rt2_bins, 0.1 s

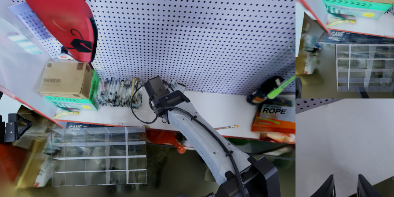R 381 -146 132, 43 -31 -84, -49 -87 7, 28. L 266 358 297, 45 -1 -89, 0 -100 1, 98. Camera 108 -30 706, 48 -2 -88, -5 -100 0

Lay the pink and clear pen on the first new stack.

0 121 111 124 127 126 112 182 128 128 128 128 128 128 0
